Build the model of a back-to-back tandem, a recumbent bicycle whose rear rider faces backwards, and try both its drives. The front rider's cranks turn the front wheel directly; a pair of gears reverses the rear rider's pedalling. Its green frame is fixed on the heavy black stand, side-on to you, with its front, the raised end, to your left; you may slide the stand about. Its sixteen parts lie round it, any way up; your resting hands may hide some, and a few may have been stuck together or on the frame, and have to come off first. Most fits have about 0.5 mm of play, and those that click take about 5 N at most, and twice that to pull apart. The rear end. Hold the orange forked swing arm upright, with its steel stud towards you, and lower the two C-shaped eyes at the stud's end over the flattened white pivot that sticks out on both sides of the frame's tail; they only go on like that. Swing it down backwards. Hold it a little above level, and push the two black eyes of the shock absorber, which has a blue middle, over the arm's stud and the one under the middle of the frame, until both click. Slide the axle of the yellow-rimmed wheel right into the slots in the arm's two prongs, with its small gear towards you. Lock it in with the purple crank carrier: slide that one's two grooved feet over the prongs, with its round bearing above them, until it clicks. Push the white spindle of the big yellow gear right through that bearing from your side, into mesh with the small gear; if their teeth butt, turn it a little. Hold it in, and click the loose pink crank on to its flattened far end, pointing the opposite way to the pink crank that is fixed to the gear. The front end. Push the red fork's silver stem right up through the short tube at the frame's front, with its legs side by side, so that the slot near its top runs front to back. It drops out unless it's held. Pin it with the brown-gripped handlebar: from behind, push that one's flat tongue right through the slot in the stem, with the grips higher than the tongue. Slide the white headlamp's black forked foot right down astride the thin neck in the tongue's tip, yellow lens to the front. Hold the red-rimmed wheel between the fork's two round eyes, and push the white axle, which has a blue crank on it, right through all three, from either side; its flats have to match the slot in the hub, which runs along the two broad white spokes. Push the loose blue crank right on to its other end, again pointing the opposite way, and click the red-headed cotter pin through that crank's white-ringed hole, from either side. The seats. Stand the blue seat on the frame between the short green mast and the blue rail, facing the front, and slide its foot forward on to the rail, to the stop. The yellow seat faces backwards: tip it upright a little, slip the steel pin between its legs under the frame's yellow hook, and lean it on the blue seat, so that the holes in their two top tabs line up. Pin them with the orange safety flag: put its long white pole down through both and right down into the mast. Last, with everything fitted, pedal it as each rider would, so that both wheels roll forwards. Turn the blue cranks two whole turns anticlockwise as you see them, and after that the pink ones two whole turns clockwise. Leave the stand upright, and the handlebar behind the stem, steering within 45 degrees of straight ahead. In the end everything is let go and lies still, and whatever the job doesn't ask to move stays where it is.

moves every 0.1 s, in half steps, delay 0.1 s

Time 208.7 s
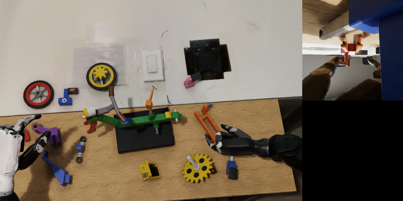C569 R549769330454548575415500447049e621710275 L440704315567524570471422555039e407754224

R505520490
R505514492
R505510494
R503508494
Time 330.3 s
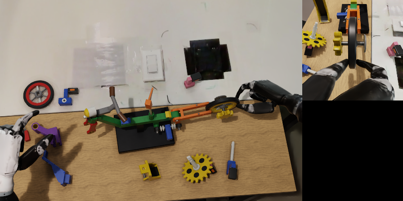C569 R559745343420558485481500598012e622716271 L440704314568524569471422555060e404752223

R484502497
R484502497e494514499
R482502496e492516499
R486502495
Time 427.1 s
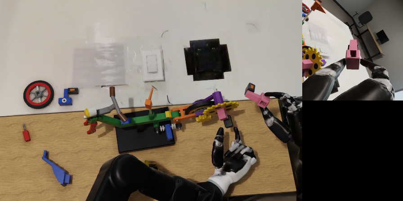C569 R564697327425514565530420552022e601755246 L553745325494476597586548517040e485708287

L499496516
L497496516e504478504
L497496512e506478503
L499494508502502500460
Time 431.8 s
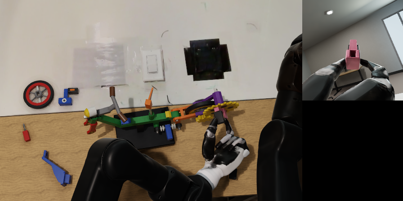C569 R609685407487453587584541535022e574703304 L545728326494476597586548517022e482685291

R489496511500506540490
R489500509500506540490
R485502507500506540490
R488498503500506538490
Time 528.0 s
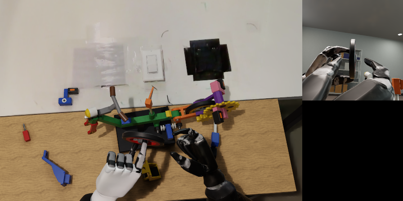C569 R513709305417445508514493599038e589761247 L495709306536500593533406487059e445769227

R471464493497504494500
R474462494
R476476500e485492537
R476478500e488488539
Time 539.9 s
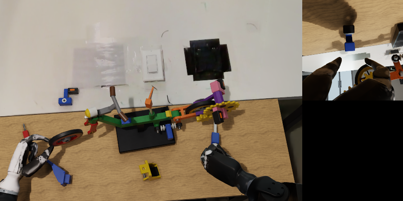C569 R545758311503567574401492511039e626717265 L433750316591500541459494591011e398747214

R498514504507500491500
R499514506507502491500
R501518506507502491500
R501516506507502491500
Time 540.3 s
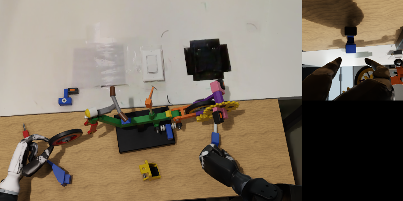C569 R545760313509562578401499512039e623720266 L433749316591499542458494591011e399748213

R502512502503502494500
R500508498 Le510510497
R500506498 Le508508497
R502506498
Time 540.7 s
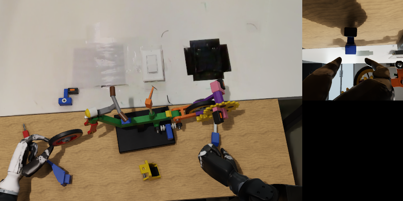C569 R545761313511560579401501513039e622722266 L433750316591499541459494591011e400748213

R502506498
R502504498
hold
hold
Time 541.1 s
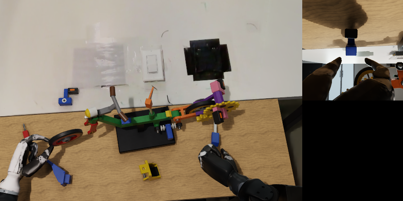C569 R546762313511561579401501513039e622722266 L433750316591499542458494591011e400749213

hold
R503510510
R504518518
R504518518498500500500
R500514516
R499508516
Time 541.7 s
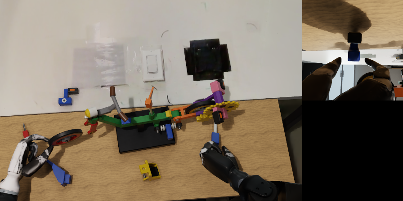C569 R547765316513560579401504514039e622722266 L433750316591499542458494591011e400749213

R497506514
R497504512
R497504512
R499506514
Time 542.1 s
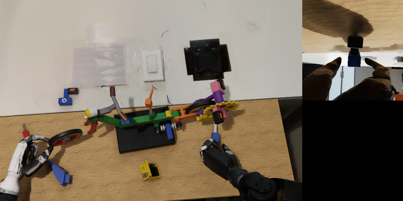C569 R548768318513561578401504514039e622723266 L433750316591499542458494591011e400749213

R497504510
R497498506500500502460
R496496502500500502460
R496494502502500502485
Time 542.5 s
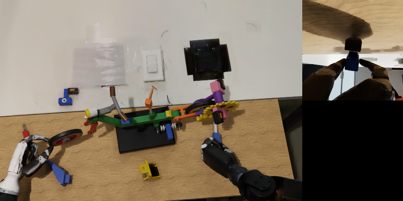C569 R548769320513561578401504514021e621723267 L433750316591499542458494591011e400749213

R496494502502500502485
R496496502500500502485e499492508
R496496502e499492508
R498494504
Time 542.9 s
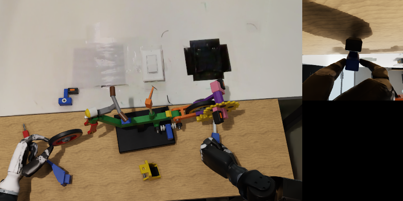C569 R547769319512562578401503513022e621723267 L433750316591499542458494591011e400749213

hold
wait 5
R500486500 L508500501496498500494
R500470500 L516500501492496501494
R498462500 L526496504
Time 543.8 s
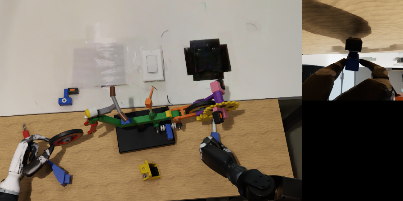C569 R547768319512562577401502514022e621722268 L434750316591501542458497591011e400749213

R502464500 L529496507
R502472502 L523496508
R502484502 L522496506
R500494502 L517494508
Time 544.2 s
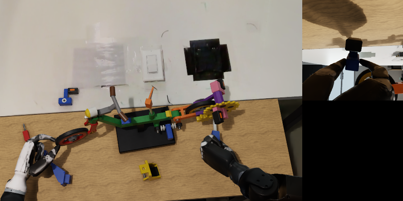C569 R547762319512562577401502514022e622719269 L438751316590502543457498590011e401750213

L517494508
L517494508
L514494505
L514494505
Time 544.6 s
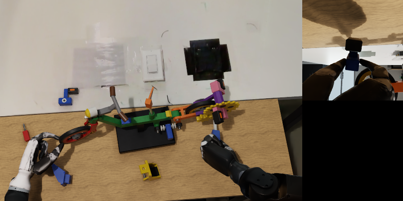C569 R547762319512562578401503514022e622718270 L441750318590502543457498590011e402751215

Re502490504 L513496507
Re502490504 L512496505
L508496503
L504496502
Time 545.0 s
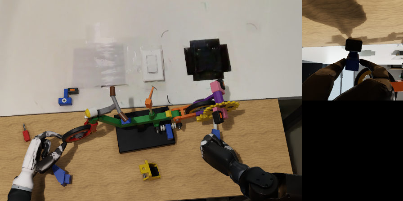C569 R547761320512561578401503513022e622717270 L442750318590502543457498590011e403751215

L502496502
L502496502
L502496502
hold
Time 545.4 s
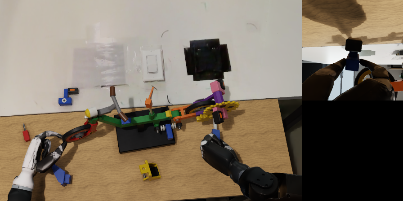C569 R547761320512561578401503513022e622717270 L442750319590501543457498590011e403751216

hold
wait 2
L504498502
L507496507
L508496505
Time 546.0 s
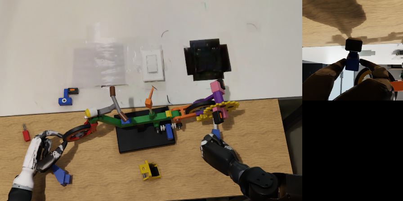C569 R547761320512561578401503513022e622717270 L443749319590502543457498590011e403751216

L504496502
hold
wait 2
L506500503502498500494
L510498505
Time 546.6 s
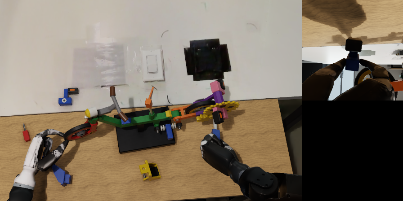C569 R547761320512561578401503513022e622717270 L443749320590502544456497590011e404752217

L514498503
L516498505
L510500503
L504500500
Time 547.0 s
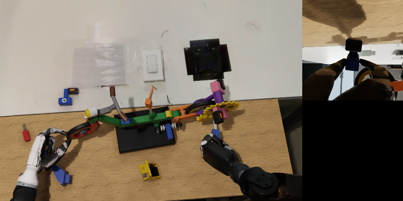C569 R547761320512561578401503513022e622717270 L445749320590501544456497590011e405753218

hold
hold
L508500503
L514498505
L518498506
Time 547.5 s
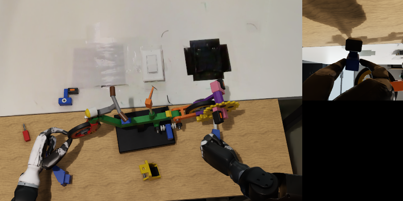C569 R547761320512561578401503513022e622717270 L446749321590501544456497590011e405753218

L514498505
L514498505
L513498507
L512498505
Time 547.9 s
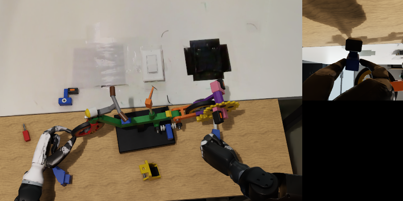C569 R547761320512561578401503513022e622717270 L449748322590501544456497590011e406754220

L508498503
hold
hold
hold
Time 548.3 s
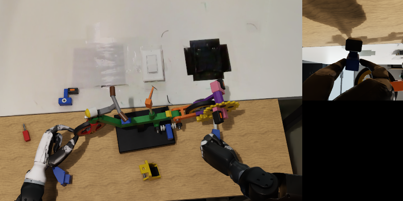C569 R547761320512561578401503513022e622717270 L450748322590501544456497590011e407754220

hold
R490486477491490509490
R480472456484480517490
R473452449486474521490
R468442453490474521490
R456428458496472522490
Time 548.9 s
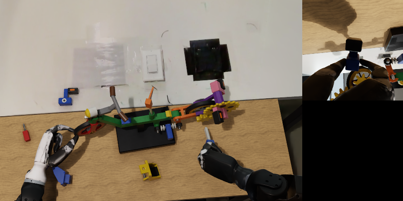C569 R541755309491571570401490498022e625711269 L450748322590501544456497590011e407754220

R447420463500470522490
R434420476510468519490
R425426483517466516490
R423442489521470510490
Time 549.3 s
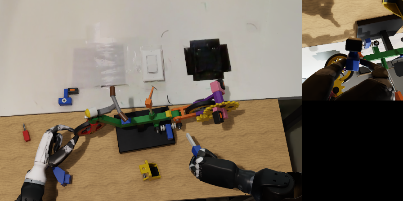C569 R531742303470568568405478480022e626706271 L450748322590501544456497590011e407754220

R422454493523474508490
R434468494520478506490
R432478492520480506490
R425482491524482506490
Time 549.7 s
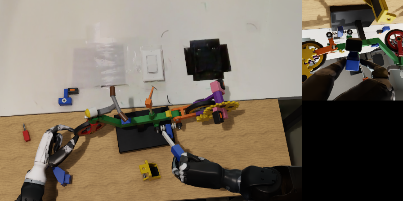C569 R516734302454554571411478460022e617709279 L450748322590501544456497590011e407754220

R429488491520484506490
R427494487518484506490e440518543
R425500483522486506490e434520542
R419498480522486506490
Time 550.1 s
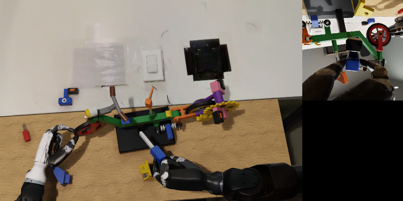C569 R503732300446541573416482448022e607714286 L450748322590501544456497590011e407754220

R418504476520486506490
R420510472519490508490
R423518469517492508490
R446514475508494505490e444522517
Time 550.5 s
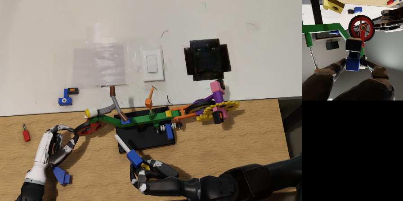C569 R490732297440528575420486441022e595720291 L450748322590501544456497590011e407754220

R450526475506498501490e443522513
R442528478514502501490
R430532473516502503490
R450524475506500503490
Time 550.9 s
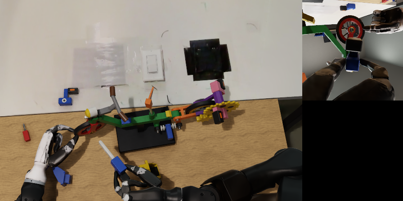C569 R480736294440519577420490441022e584726293 L450748322590501544456497590011e407754220

R465536487504508498490e446522499
R470542503511516495490e446518499
R470542503511514493490
R470528497508510497490
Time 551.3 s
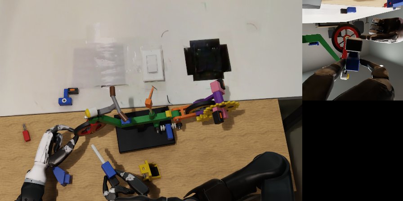C569 R473744292447516583415496447022e573732292 L450748322590501544456497590011e407754220

R483522506506510497490
R493522509507510495490e471494507
R497518512507510495490e475486512
R495510510506506497490
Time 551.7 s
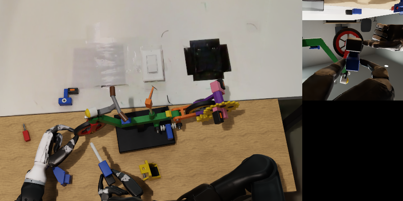C569 R472749294454514588412501453022e568734291 L450748322590501544456497590011e407754220

R495504512506506499490
R497510512506508497490e479490508
R497512512506508497490e477488510
R493504507504504498490
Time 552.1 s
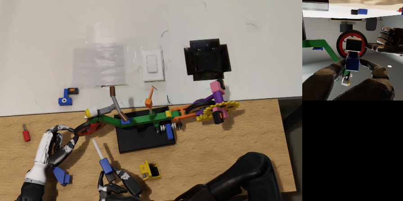C569 R472751296459511590409504458022e565733293 L450748322590501544456497590011e407754220

R496500504
hold
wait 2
R497504508501506492490
R497508512501512486490
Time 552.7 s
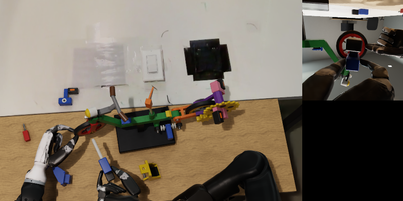C569 R472752297461513591408506460022e562732293 L450748322590501544456497590011e407754220

R493502505503510490490
R489494505e470476515
R491496509e478468518
R491492509
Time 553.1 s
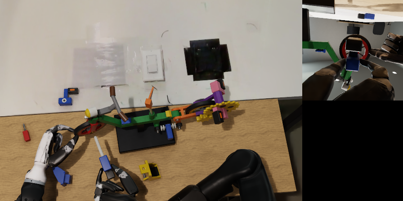C569 R471752299466514593407509465022e558730294 L450748322590501544456497590011e407754220

R495496506
hold
hold
hold
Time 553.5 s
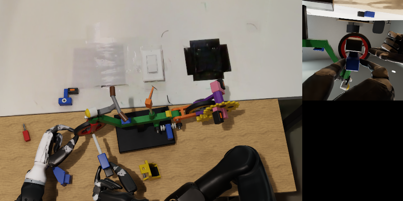C569 R470751300466513593407510465022e557728295 L450748322590501544456497590011e407754220

hold
R498500502500500498490
R497500506500500496490
R495498510
R495498510
R497500510e491478511
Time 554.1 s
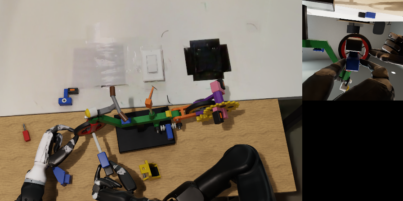C569 R470752301467513594407512466022e557727296 L450748322590501544456497590011e407754220

R497500510e491478511
R495496508
R498498504
hold
